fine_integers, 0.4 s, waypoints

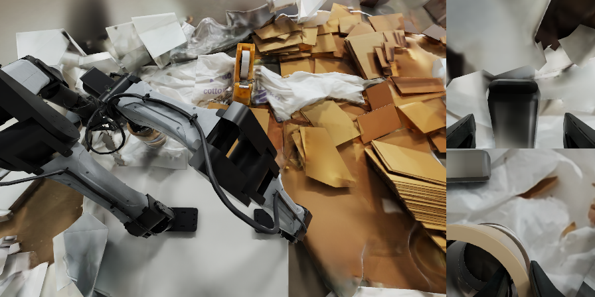R 316 247 98, 40 19 -90, 49 -87 3, 16. L 338 448 29, 5 -14 -99, 85 52 -3, 64. Camera 54 6 561, 32 1 -95, 2 -100 -1
31642,24713,9789,-28770,-7566,-6832,1583,33845,44791,2876,14764,26451,-1456,6395

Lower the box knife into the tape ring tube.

31633,24721,9810,-28768,-7565,-6836,33,33226,45051,2690,14840,26086,-800,6368
